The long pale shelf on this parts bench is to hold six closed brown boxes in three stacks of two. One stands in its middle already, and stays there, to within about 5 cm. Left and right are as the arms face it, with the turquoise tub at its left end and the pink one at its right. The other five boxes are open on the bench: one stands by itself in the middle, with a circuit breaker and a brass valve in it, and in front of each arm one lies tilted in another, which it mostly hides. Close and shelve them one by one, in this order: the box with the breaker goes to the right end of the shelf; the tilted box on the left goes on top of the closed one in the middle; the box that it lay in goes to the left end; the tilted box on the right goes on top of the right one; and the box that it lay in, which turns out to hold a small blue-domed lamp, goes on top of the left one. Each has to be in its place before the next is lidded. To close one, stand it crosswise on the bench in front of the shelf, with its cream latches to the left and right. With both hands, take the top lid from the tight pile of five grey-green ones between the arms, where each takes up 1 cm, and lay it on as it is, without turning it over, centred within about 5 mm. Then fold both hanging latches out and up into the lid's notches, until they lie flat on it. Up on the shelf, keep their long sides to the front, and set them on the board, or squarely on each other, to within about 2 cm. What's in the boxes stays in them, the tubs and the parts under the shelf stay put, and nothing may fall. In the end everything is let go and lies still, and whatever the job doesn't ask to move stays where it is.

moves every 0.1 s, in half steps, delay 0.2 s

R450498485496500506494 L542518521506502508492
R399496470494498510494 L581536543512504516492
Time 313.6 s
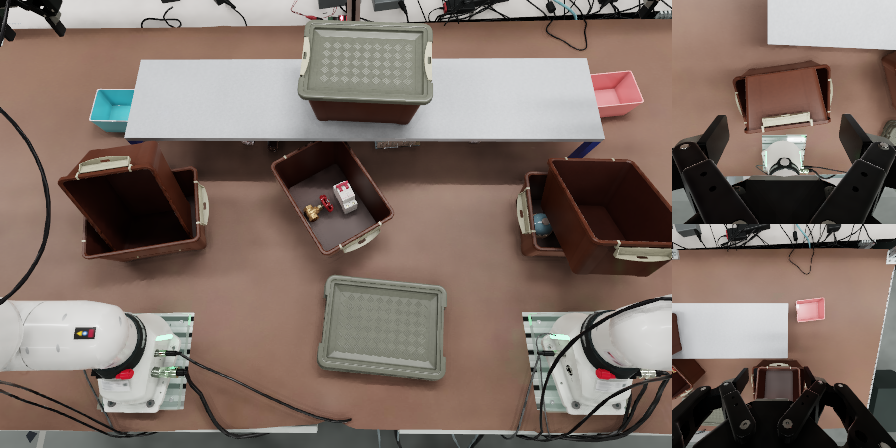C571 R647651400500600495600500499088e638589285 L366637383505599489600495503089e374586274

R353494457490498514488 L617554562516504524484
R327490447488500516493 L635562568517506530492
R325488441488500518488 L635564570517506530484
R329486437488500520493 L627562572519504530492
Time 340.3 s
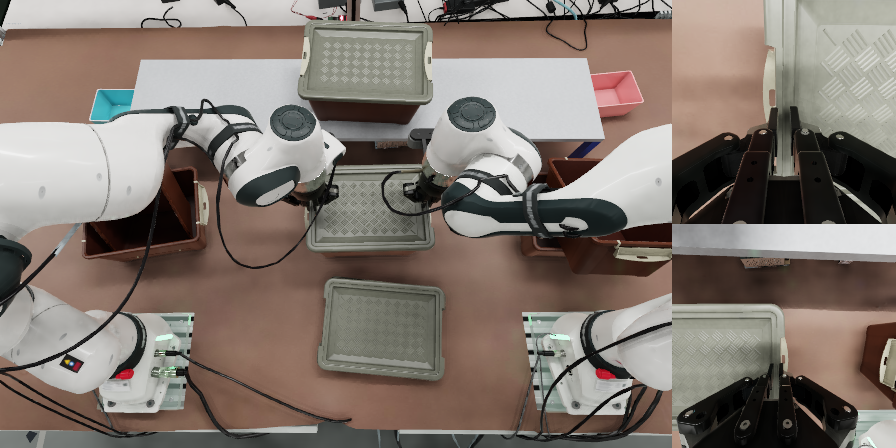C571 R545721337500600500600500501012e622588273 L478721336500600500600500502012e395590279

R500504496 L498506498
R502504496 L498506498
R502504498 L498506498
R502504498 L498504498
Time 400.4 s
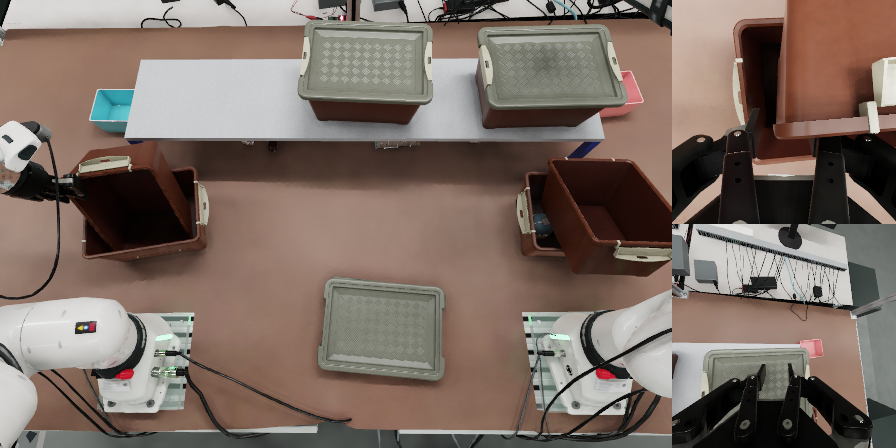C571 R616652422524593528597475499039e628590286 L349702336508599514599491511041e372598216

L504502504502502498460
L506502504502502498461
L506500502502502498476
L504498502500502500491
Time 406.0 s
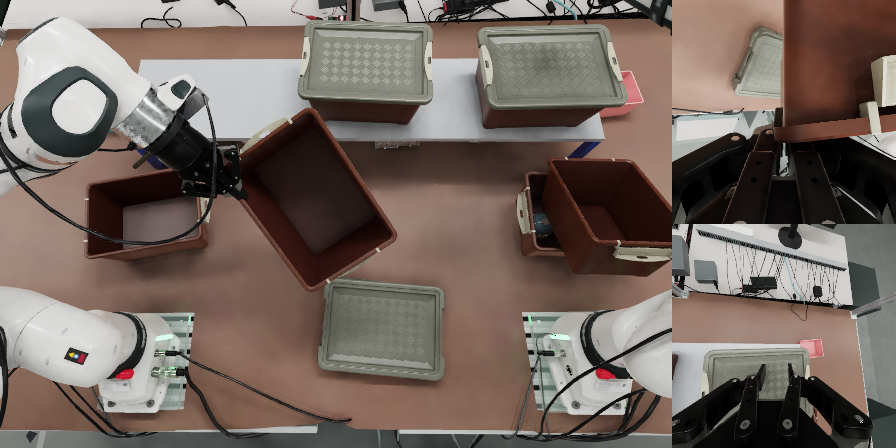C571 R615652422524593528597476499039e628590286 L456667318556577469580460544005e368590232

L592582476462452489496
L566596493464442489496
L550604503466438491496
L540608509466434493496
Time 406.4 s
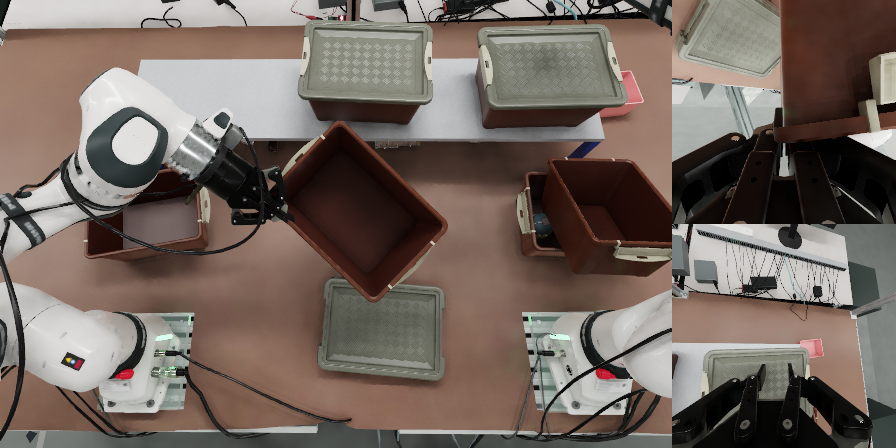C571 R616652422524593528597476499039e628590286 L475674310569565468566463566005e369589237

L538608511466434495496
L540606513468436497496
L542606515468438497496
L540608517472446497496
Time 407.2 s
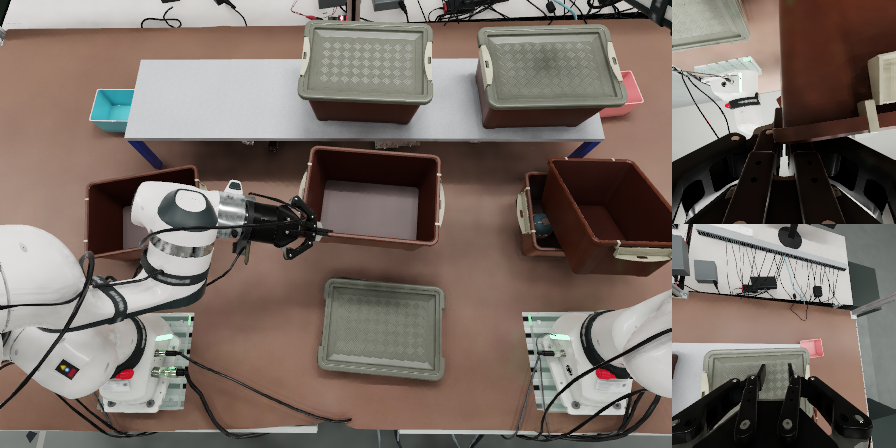C571 R616652422524593528597476499039e628590286 L491698311588547500508486599005e378586248

L500574514498494508496
L494556512500498508496
L490542510502498508496
L488530508502498508496
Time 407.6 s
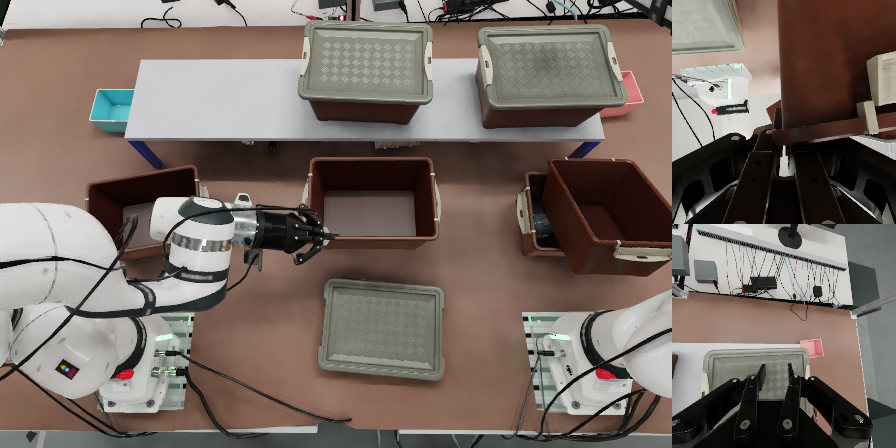C571 R616652422524593528597476499039e628590286 L494707312588547503502490600005e385586258

L488526508502498508496
L488524506502500508496
L486526506502500508496
L488524504502500506496
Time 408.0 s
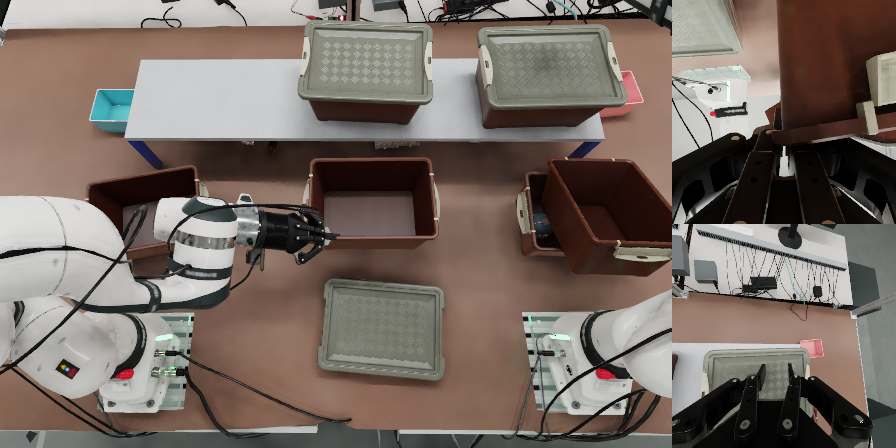C571 R616652422524593528597476499039e628590286 L494708313588547503501491600004e386586260

L492520502
L496512502
L498504502
hold
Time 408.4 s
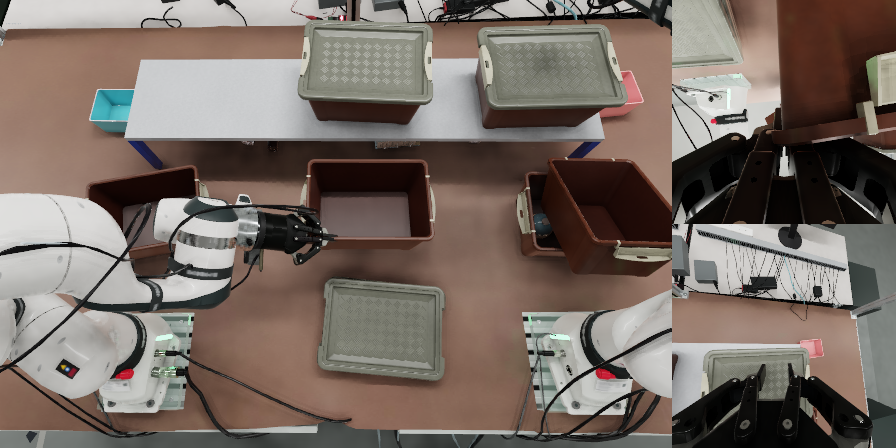C571 R616652422524593528597476499039e628590286 L493711313587549504502490599004e387586261

L502496502
L500496502
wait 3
L498522500502500498496
L498546500506502498496
L498568498506502496496
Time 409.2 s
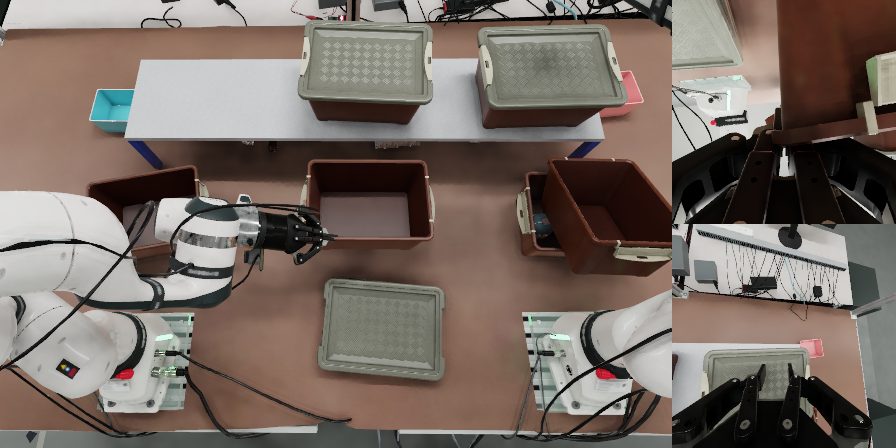C571 R616652422524593528597476499039e628590286 L493712313587550504501490599004e388586263

L500582496504504494496
L504574496502502494496
L504560500
R485518456494502500500 L508544500
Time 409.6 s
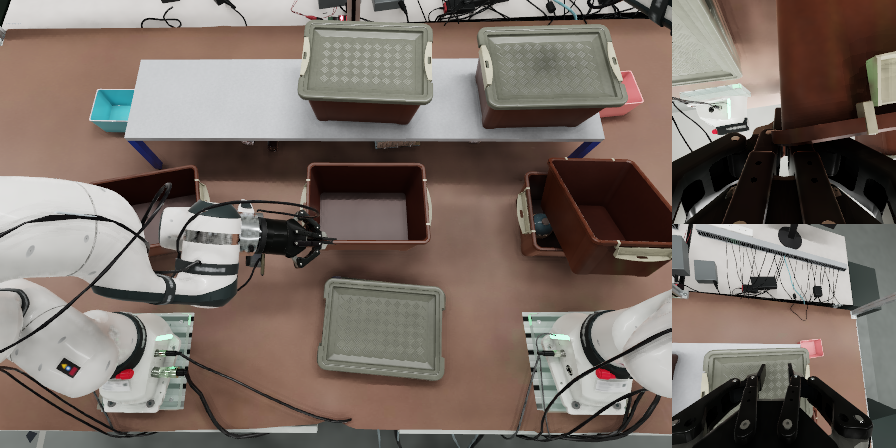C571 R616652422524593528597476499039e628590286 L492719313587549506502485599004e391588269

R470536413490504500500 L510530500
R456554371486506502500 L508522498
R451560341484506502500 L506522496
R455558325484506500500 L504514494
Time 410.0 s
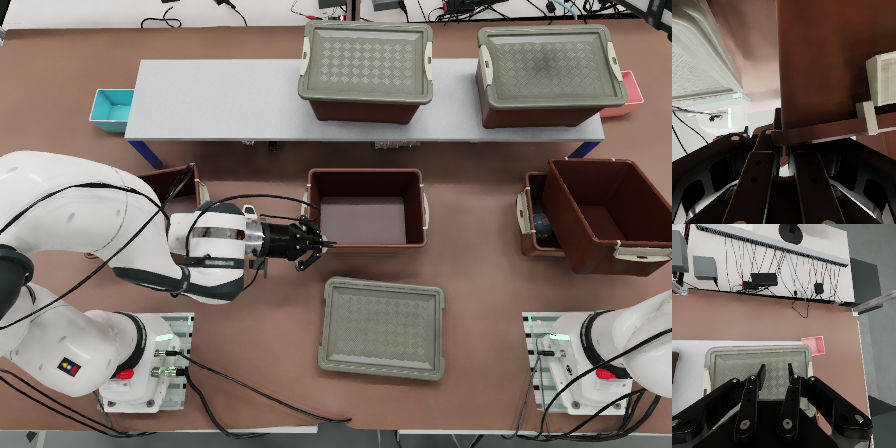C571 R613655419524594525597476498039e629590285 L492727314587549506502485599004e396590278

R461554321484504500500 L504510494
R467554323486504498500 L504504494498502496532
R471556325486504498500 L504502494498502496532
R471558327488506498500 L498476494498502498532
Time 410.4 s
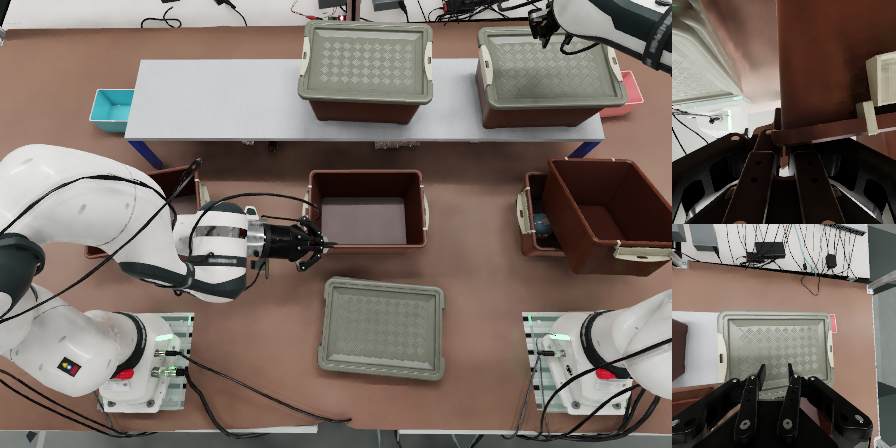C571 R603665398522596515598479497039e632587277 L492729314587548506502484599005e397591280

R471560329488506498500 L490454492498502498519
R469560329486506498495 L484430490496502500508
R465560329486506500495 L478410486
R463560329486506502494 L470410475500508506500
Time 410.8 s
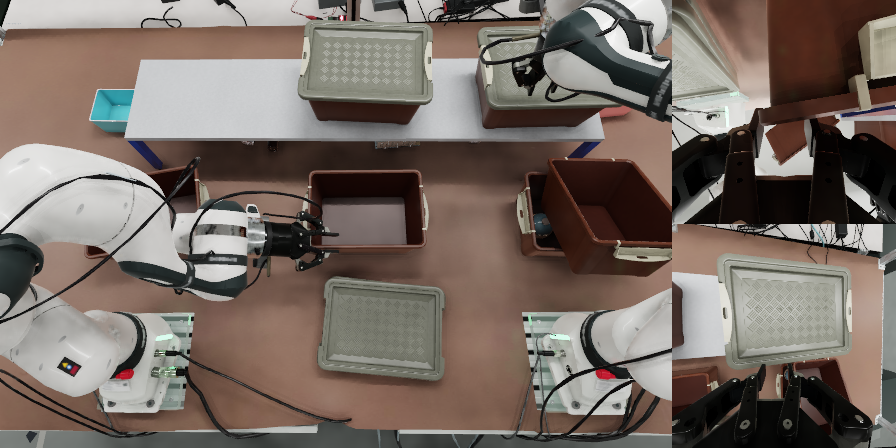C571 R596675373523597506597477495039e638586267 L494725316589546507501484599036e395590277

R465558331486506502500 L467418463504514512500
R467558331486506502500 L467442445512528522500
R469556331486506502500 L469464433519540530500
R469556333486506502500 L473484428525550538500
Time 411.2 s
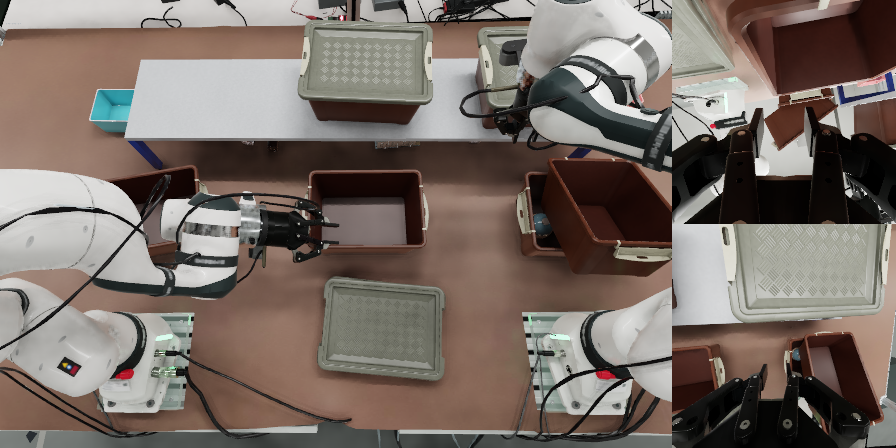C571 R589683354522598498597478494034e641586261 L494714316588547504505482598036e390587268

R469556333486506502500 L475496428529554541500
R469556337486506502500 L479502432531556543500
R469558339488506502500 L485500436533556543500
R469558343488506502500 L487500438535556543495
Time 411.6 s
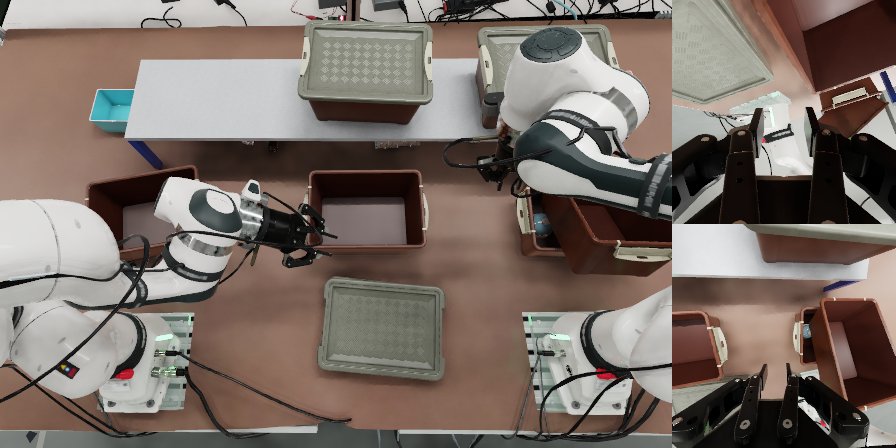C571 R581693331521597488597478493033e643586256 L491711308578561489534472590036e385586258

R469560345488506502500 L489498442537556541495
R469560349490506504495 L489498442537556541494
R471560353492506504495 L489498444537556541500
R472562363498506506494 L489504446535554539500
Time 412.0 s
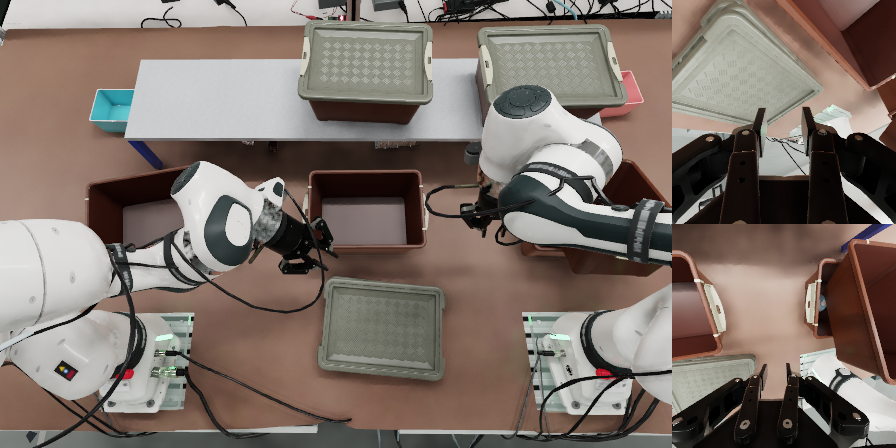C571 R573702309520596479597478492033e644586254 L490711299558579479567469568032e384586254

R472564373502504506500 L487510446533552537500
R474566384506504508500 L485524446531548537500
R476566390508502508500 L483534450529546535500
R476570406514502510500 L485554450527542533500
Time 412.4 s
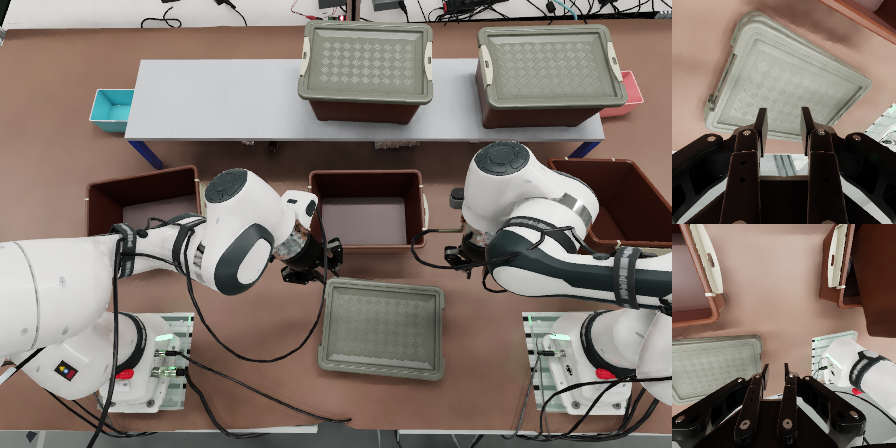C571 R566712290516595475598481490028e644586253 L490712291536591481588473538030e384586251

R475576420520500512500 L489572450523540530500
R475580432524498514500 L493590448521538528500
R477584438526498514500 L501600448518536524500
R477584442528496515500 L507604444516534522500
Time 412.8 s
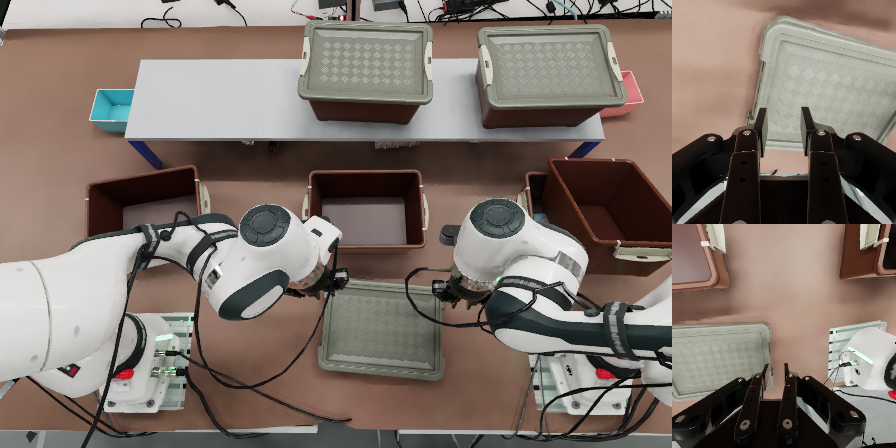C571 R559722277510598482599488488028e643586252 L486719283516598490598485512030e387587251

R477586442528496515500 L511606440514534522500
R489562458520496508500 L517576450504522512500
R502538474512496502500 L521548462496510504500
R510516494506498500500 L516524476496504500500
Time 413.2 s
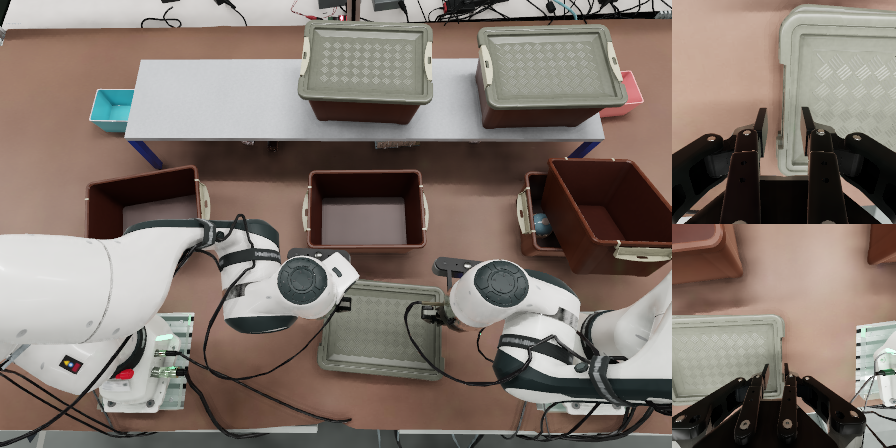C571 R553733268500600496599499488028e637586252 L484732277501600501600499492030e396588263

R512504506506498500500 L510508492
R512500508506498500500 L506500498
R514500508506498498500 L504500498
R514500506506498498500 L502500496
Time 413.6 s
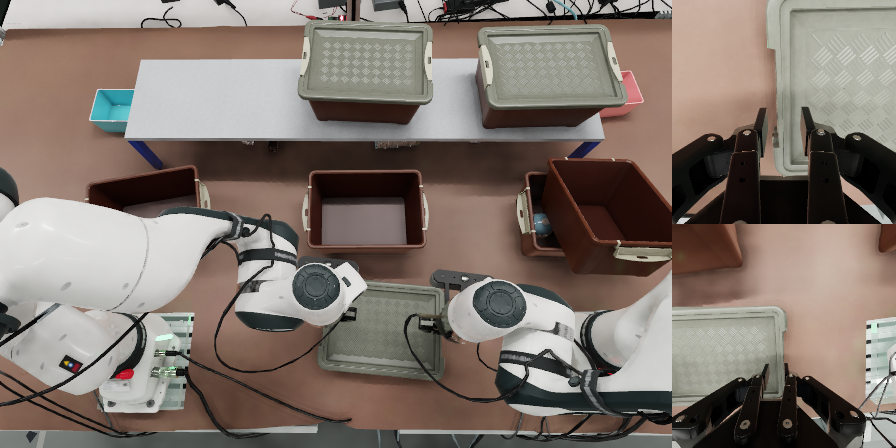C571 R552737265499600498599500488028e632586253 L486737274499600498599500489030e401591273

R512498506 L500500494
R510498504 L500502496
R506496504
R502494502
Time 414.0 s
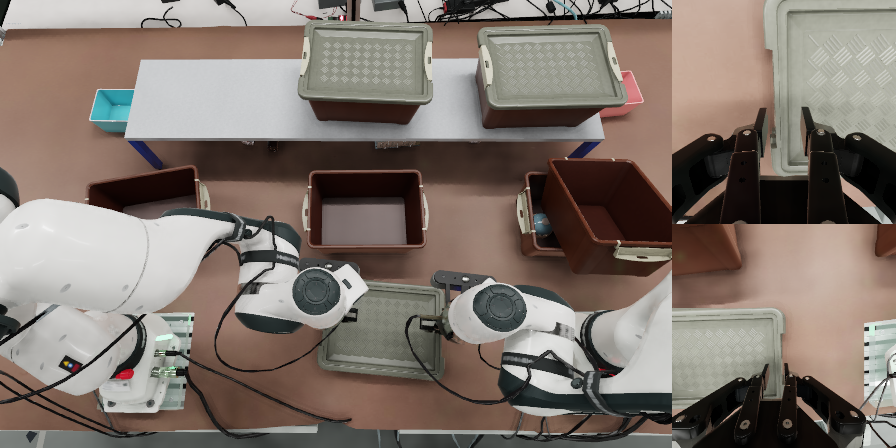C571 R553737266501600499599499488028e632586253 L487737273500600500599500489030e401591272

R500494502
R500494500
hold
hold
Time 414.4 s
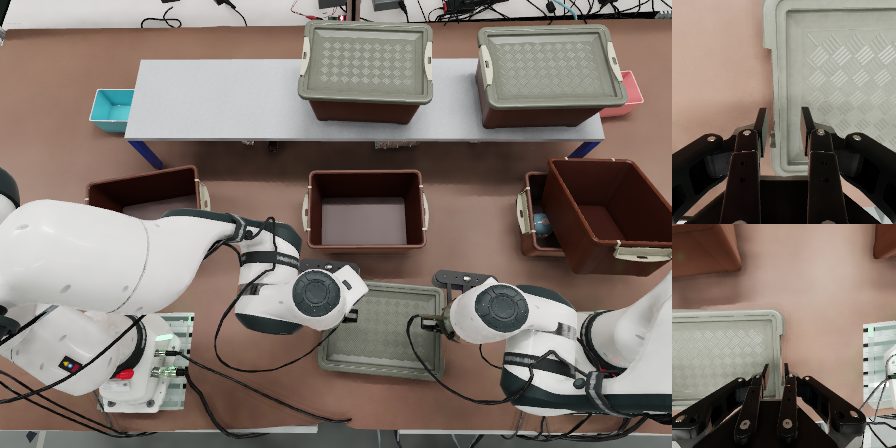C571 R553737266500600500599500489028e633586253 L487737273500600500599500489030e401591272

R502500496
R502502496
hold
hold
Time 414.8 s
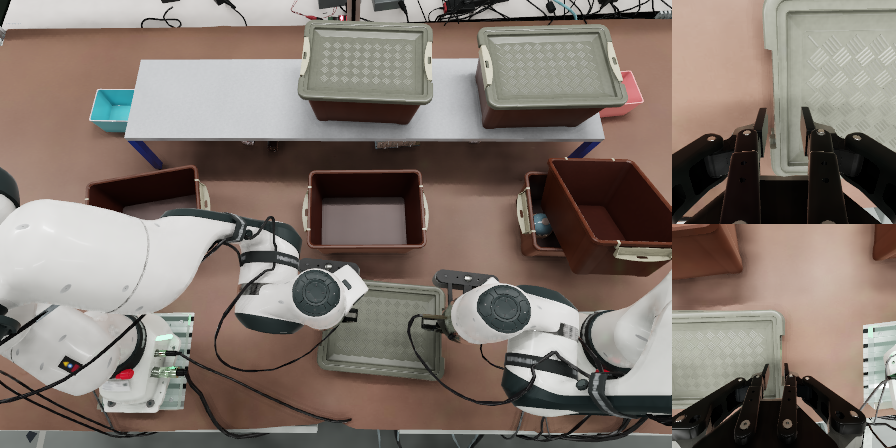C571 R553737266500600501599500489028e634586252 L487737274500600500599500489030e401591272

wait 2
R498510498 L498510498
R498520498498498500500 L498520496
R496530496 L496530492
R494540496 L498536488496496500500
R492548496 L498538486496496502500
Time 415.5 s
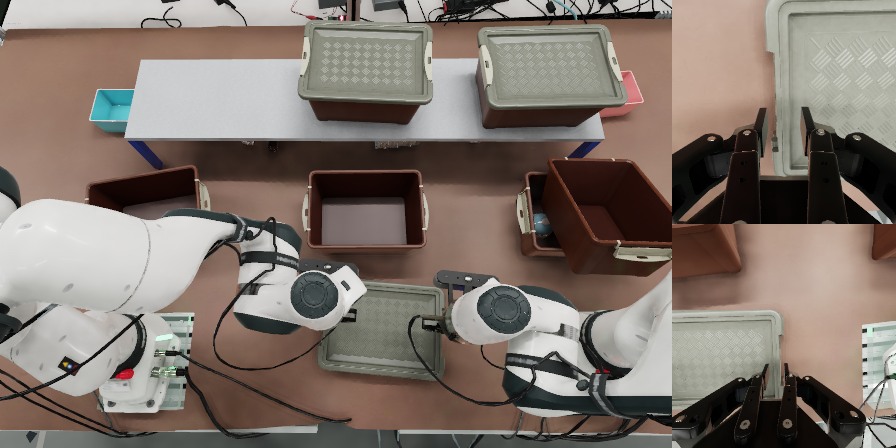C571 R554737266500600501599500489028e633586252 L486738274500600501599500488030e401591273

R490552494498498500500 L498540486496496502500
R490550496 L502536488
R490548496 L504532490
R490540498 L506526494
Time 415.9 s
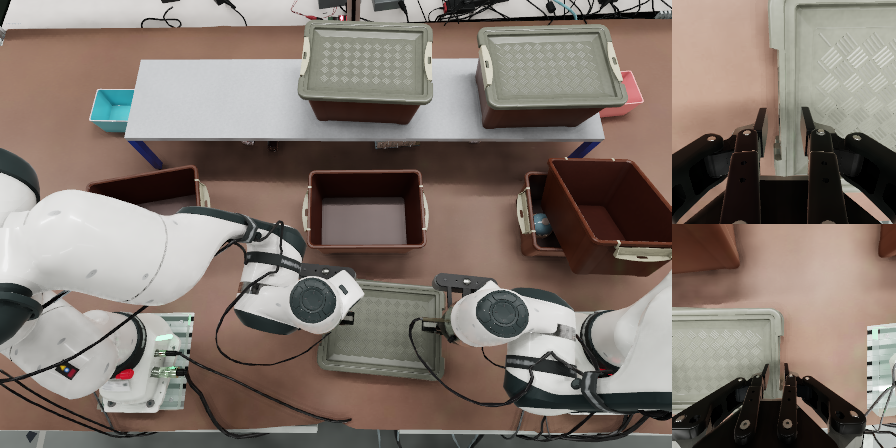C571 R554741266500600502600500490028e629586255 L485743273500600501599500489030e404593277

R488534496 L510520498
R486526496 L510514498
R486522496 L512510498
R484520496 L514508498
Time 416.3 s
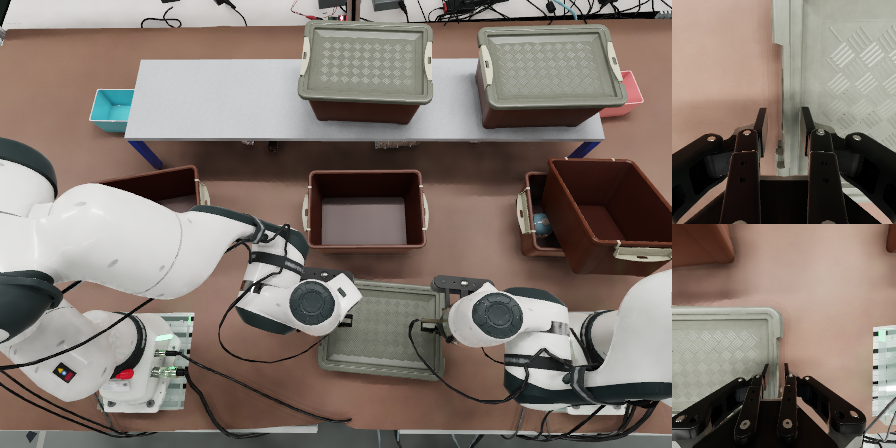C571 R555746266501600502600500490028e623587258 L484747272500600501599500490030e407595279

R484518496 L514506500
R484518496 L514506500
R484520494 L512508500
R484518494 L512506500
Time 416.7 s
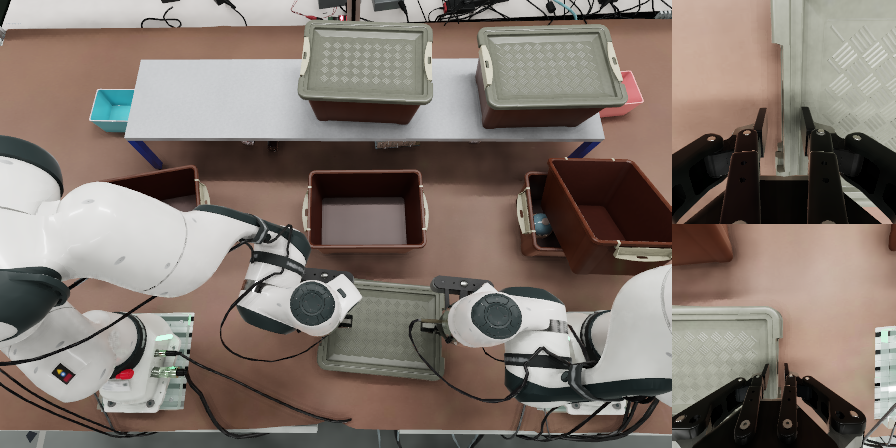C571 R555747266501600502600500490028e621587259 L484748272500600501599500490030e408595280

R484516494 L512504498
R484514494 L512502498
R482512494 L514502498
R482512494 L514502498
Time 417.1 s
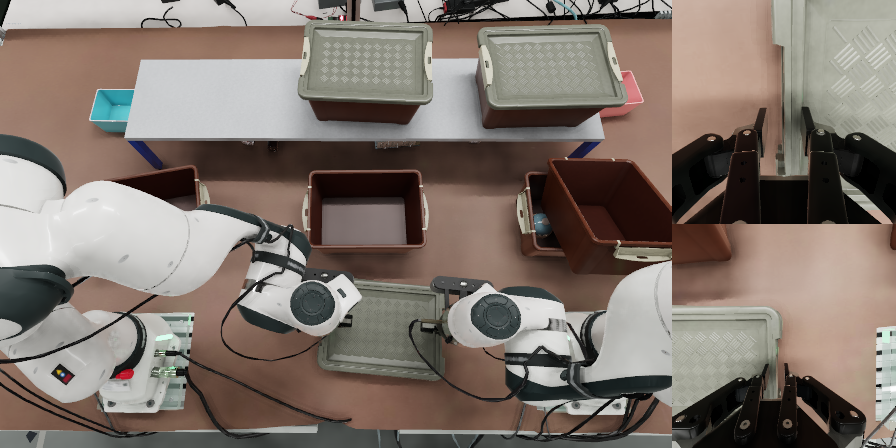C571 R555748266501600502600500490028e620587260 L484749272500600501599501490030e409596281

R482512494 L512502500
R486510494 L506502500
R490508496
R494508496
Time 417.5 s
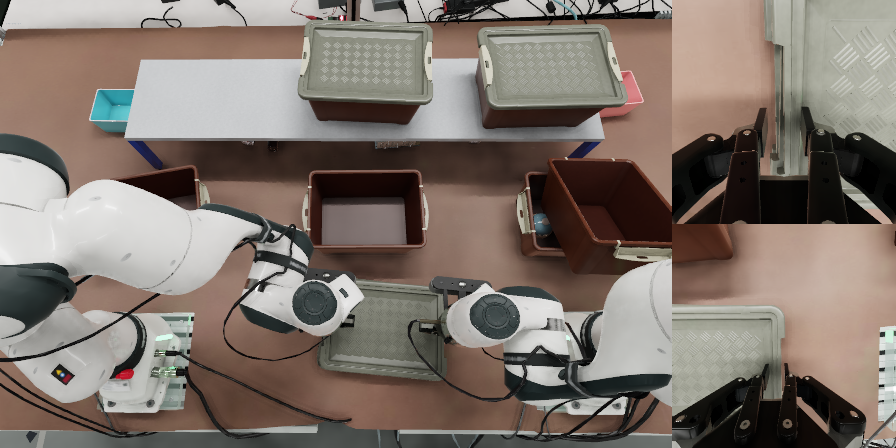C571 R554748266500600502600500490027e619587261 L486749272500600500600500490030e409596281

R498506496
R500506496
R500506496
R500506496
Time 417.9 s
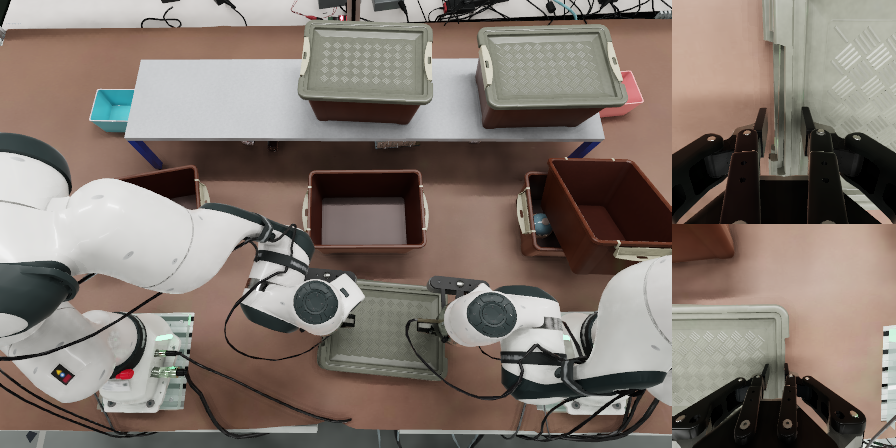C571 R553748266500600501599500490027e618588261 L486749272500600500600500490030e409596282

R500506496
R500506496
R500506496
R500506496
R500506496
R500506496
R500506496498498500472 L500500500500500500470
R500506496498498500472 L500500500500500500470
R500506496498498500473 L500500500500500500471
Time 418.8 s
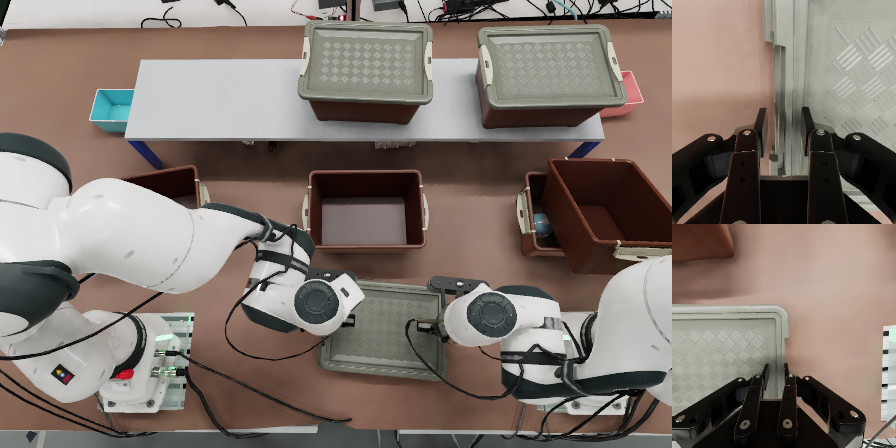C571 R553748266500600501599500490027e618588261 L486749272500600500600500490030e410596282

R504502496496500500484e498500500 L498500498500500500486
R500500496498500500488 L498500498500500500488
R500500496498500500488 L498500498500500500488
R500500496498500500488 L498500498500500500488
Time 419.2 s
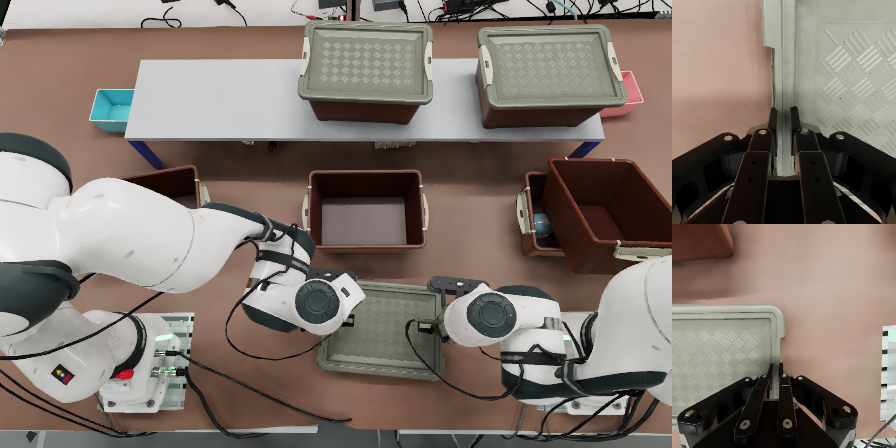C571 R553748266500600501600500490012e618588261 L486749272500600500600500491012e410596282

R500500496
R500500496
R500500496
R500500496
R500486496 L498486498
R500470496 L498470498
R500436500 L498436502
R502404508 L500404510
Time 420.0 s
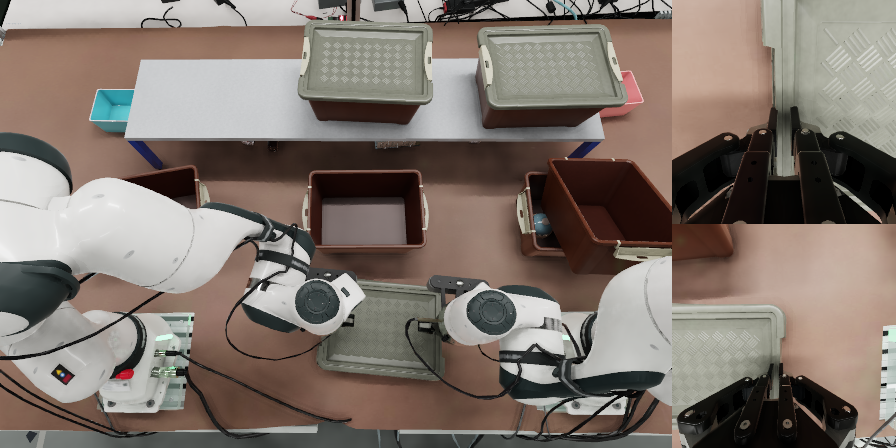C571 R553748266500600499600500490012e619587261 L486749272499600500600501491012e409596281

R502368520 L500372524
R501344530508500504490 L499352536510502496490
R499338540508500506490 L497348546512502494490
R497344544508500508490 L495354550514502494490
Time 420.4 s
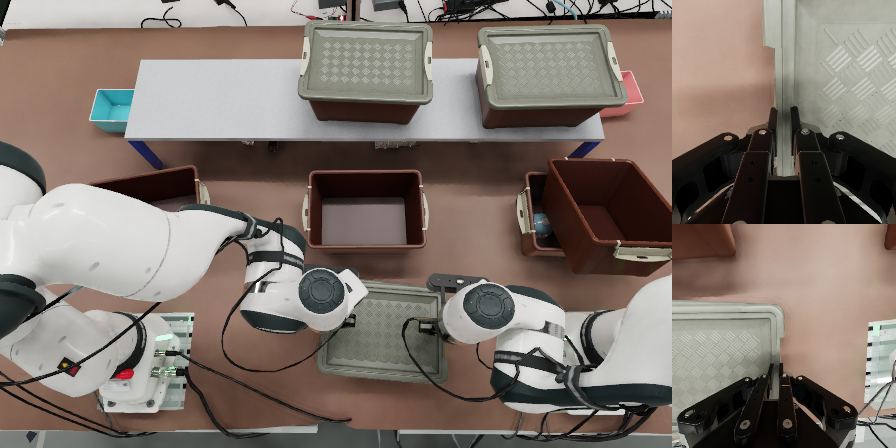C571 R553740265503600497599496491012e628586255 L486739270497600494600502491012e403592275

R493372564506498510490 L491380566514500494490
R491398580504498508490 L489406578510498494490
R488434608504496506490 L484440600504496496490
R486458632504494502490e476496508 L484462618500494496490
